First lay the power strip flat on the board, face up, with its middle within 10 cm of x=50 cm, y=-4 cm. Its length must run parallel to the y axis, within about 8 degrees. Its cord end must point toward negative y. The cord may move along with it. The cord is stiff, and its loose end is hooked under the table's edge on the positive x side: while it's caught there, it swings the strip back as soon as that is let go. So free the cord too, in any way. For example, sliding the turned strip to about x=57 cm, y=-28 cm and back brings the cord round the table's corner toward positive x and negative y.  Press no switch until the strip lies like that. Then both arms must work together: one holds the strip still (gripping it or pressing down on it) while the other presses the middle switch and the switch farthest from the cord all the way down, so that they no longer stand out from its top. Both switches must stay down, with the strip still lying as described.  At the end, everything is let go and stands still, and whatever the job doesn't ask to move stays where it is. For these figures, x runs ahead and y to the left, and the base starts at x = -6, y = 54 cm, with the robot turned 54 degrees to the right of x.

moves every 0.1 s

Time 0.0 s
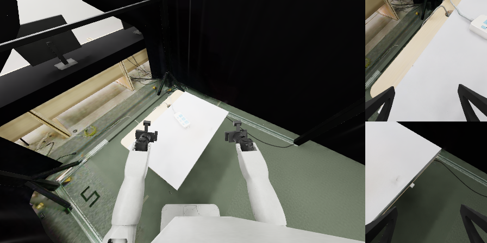C555 R587687357506564577599488503089e580652207 L441686357489564576598519499089e450652207 E500555

B504496501
R502504497 B508493504
R502505497 B511490505
R501504498 B514488506
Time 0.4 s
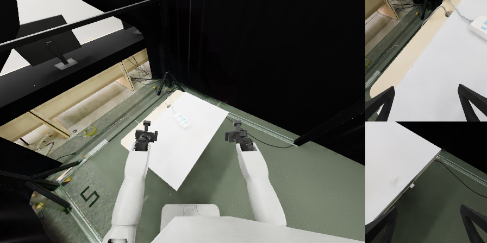C555 R582686361505564577599488503089e576652211 L436686360488564576598519500089e447651210 E500555

R501502499 B515487507
R501502499 B516487506
R501502499 B516487506
R501502499 B516487506
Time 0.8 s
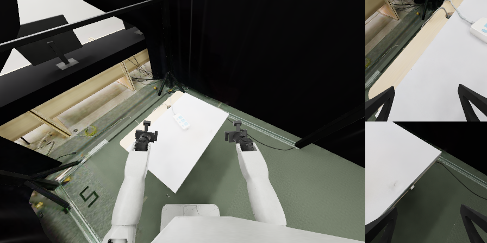C555 R584684359504564577599488505089e580649208 L438683356487564576598519501089e450649206 E500555

B516487507
B515487507
B515487507
B515487506
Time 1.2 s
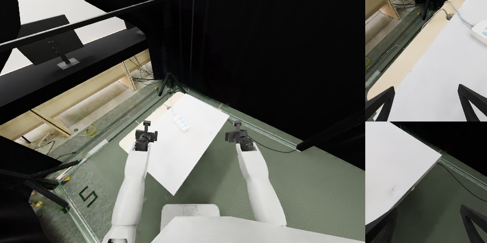C555 R587686356506564577599488503089e580651206 L441685356489564576598519499089e451651206 E500555

B516487506
B516487506
B516487507
B516487507
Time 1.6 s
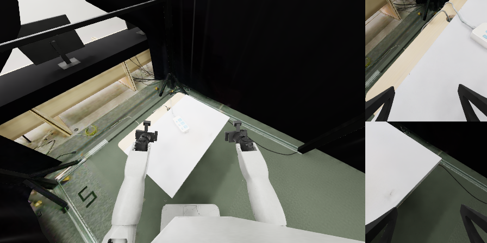C554 R589686362504564577599488504089e584651211 L443685360488564576598519500089e455650210 E500555

B515487507
B515487506
B515487506
B516487506
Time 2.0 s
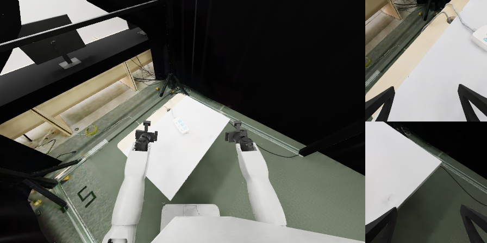C555 R587687359505564577599488503089e581652209 L441686358488564576598519500089e451652209 E500555

B516487507
B516487507
B516487507
B515487506
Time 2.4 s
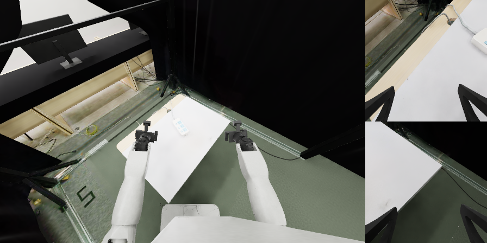C555 R585685357505564577599488503089e578651206 L439685356488564576598519499089e449650206 E500555

B515487506
B515487507
B515487507
B516487507
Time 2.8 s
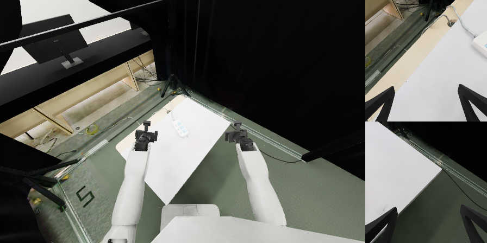C554 R586686361505564577599488504089e580651211 L440685359488564576598519500089e451651210 E500555

B516487506
B516487506
B516487506
B515487506
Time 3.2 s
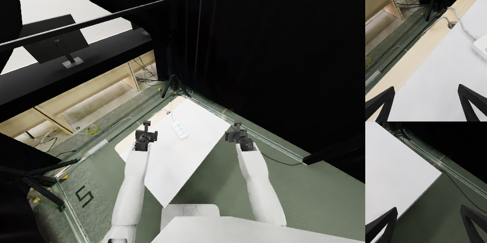C554 R589686361505564577599488503089e582652210 L443685360489564576598519499089e453651211 E500555

B515487507
B515487507
B515487507
B516487506
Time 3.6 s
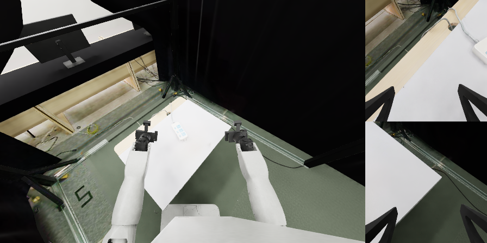C554 R586685355506564577599488502089e578650204 L440684356489564576598519498089e448650206 E500555

B516487506
B516487506
B516487507
B515487507
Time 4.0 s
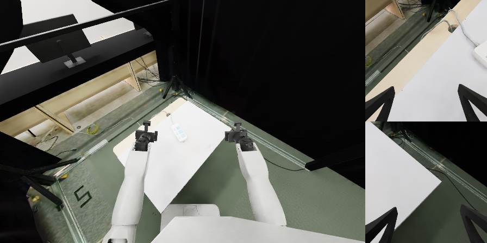C555 R585686359506564577599488503089e578651209 L440685359489564576598519499089e449651209 E500555

B515487507
B515487506
B515487506
B516487506
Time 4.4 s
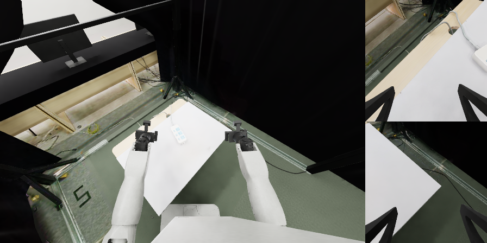C555 R584686359505564577599488504089e578651208 L438685357488564576598519500089e449651208 E500555

B516487507
B516487507
B515487507
B515487507
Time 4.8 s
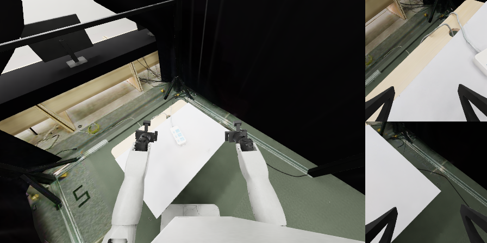C555 R585685360505564577599488503089e579650210 L439684359488564576598519499089e450650210 E500555

B515487506
B515487506
B516486506
B516486506
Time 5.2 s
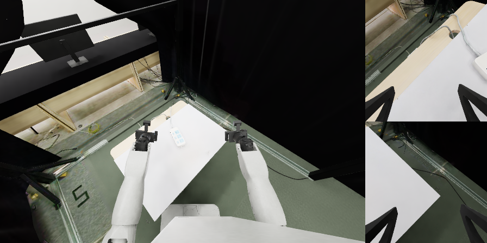C556 R582690357505564577599488503089e575655207 L436689356488564576598519499089e446655207 E500555

B516486507
B516487507
B515487507
B515487507
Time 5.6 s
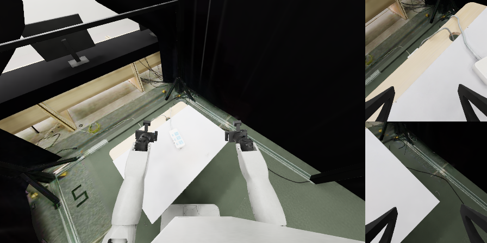C555 R586687358505564577599488504089e580652207 L440686356488564576598519500089e451652207 E500555

B515487506
B515487506
B515487506
B515487506
